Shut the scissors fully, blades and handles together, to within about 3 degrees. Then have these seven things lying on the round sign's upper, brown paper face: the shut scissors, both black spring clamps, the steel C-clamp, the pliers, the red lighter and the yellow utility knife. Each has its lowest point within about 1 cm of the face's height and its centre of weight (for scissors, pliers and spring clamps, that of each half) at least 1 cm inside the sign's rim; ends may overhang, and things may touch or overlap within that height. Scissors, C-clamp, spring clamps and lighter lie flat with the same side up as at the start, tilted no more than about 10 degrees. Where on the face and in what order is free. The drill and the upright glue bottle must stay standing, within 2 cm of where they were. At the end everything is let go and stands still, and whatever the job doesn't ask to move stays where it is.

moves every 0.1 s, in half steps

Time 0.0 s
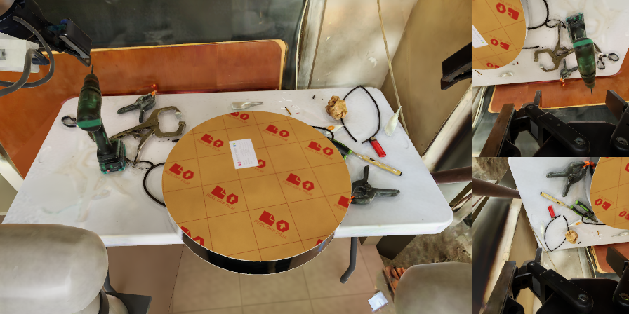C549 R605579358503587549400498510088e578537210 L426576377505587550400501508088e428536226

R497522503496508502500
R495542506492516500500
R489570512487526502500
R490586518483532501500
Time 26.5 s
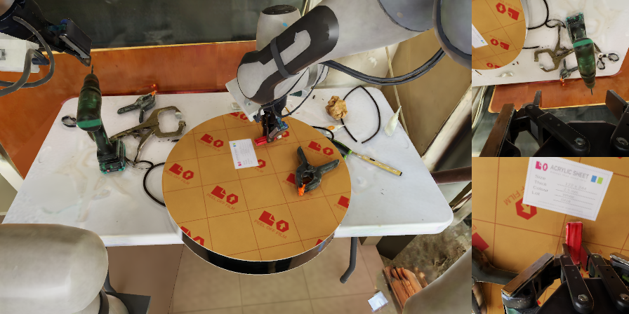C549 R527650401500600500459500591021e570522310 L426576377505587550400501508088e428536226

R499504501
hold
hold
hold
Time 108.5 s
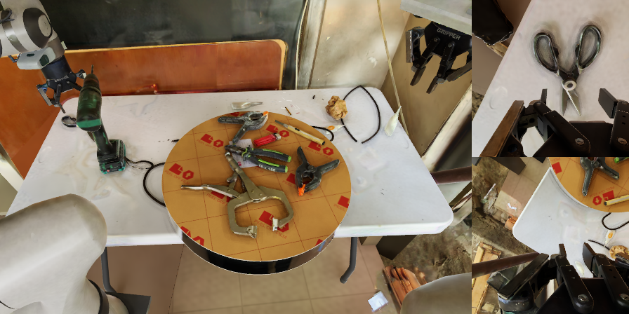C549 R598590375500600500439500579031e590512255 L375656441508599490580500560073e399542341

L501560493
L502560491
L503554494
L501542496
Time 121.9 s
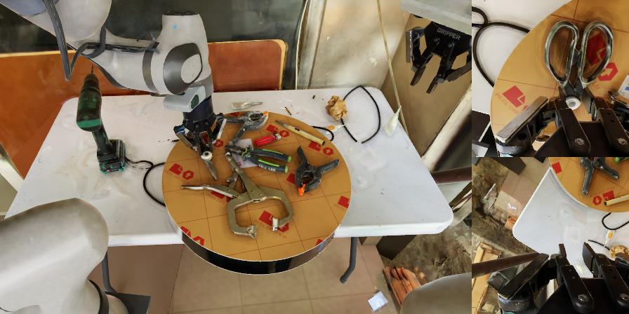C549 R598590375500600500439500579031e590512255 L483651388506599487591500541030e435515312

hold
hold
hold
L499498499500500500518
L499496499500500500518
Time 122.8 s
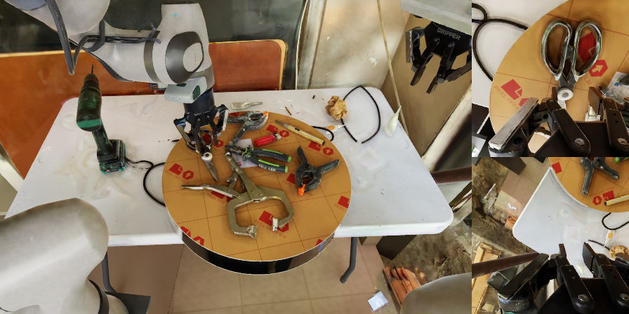C549 R598590375500600500439500579031e590512255 L485644389508598485590499544048e437514308

L473332494515470511500
L461322492519462515500
L456324489522456517500
L458332489522450517500
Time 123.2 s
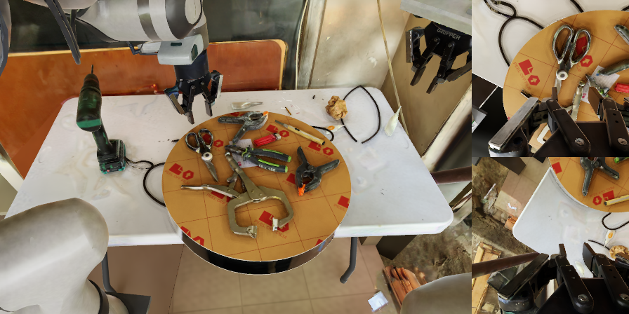C549 R598590375500600500439500579031e590512255 L481620390504600492580502560048e448512288

L468360487518454513500e559520372
L478388488515460508500e539520406
L491434489510474501500
L495470490504484498500
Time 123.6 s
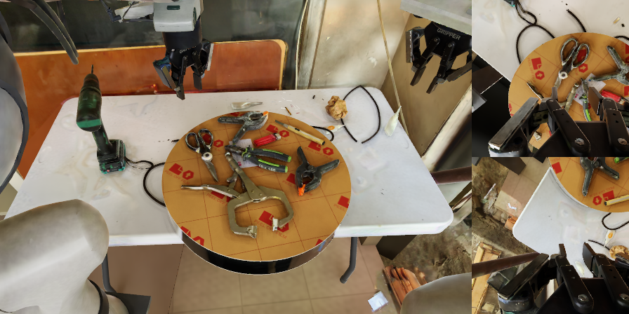C549 R598590375500600500439500579031e590512255 L478604390499600499568502573048e454514275

L500492492503492497500
L501500490501496496500
L501500490
L501500490
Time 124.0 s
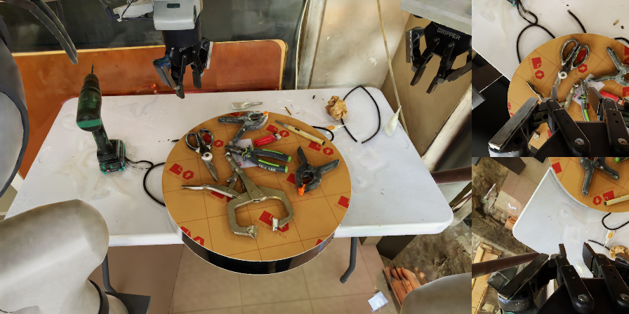C549 R598590375500600500439500579031e590512255 L478603390499600499567501575048e454514275

L500500492
L497500492
L495500493
L495500493
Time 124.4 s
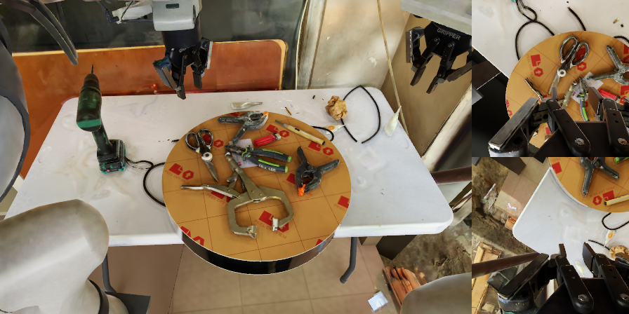C549 R598590375500600500439500579031e590512255 L478603389501600499565500576048e455514274

L496498496
L496500499
hold
hold
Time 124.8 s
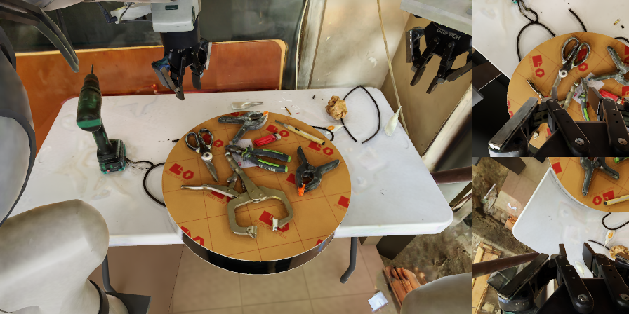C549 R598590375500600500439500579031e590512255 L477603388500600500566500575048e456515272

hold
L502500504
L502500504
L502500504
L502500504
L502500504
L502500504
L502500504
L502500504
L502500504
L502500504
L502500504
L503500503
L503500503
L503500503
L503502503
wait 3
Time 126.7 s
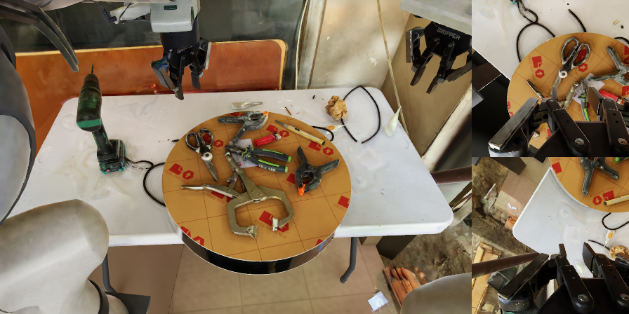C549 R598590375500600500439500579031e590512255 L477603389500600500566500575048e456515272

hold
hold
hold
hold
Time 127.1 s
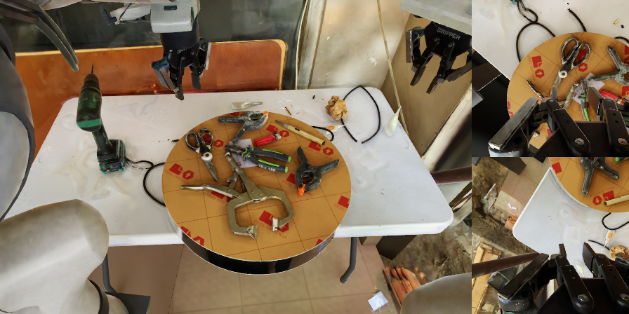C549 R598590375500600500439500579031e590512255 L477603389500600500566500575048e455515272

done
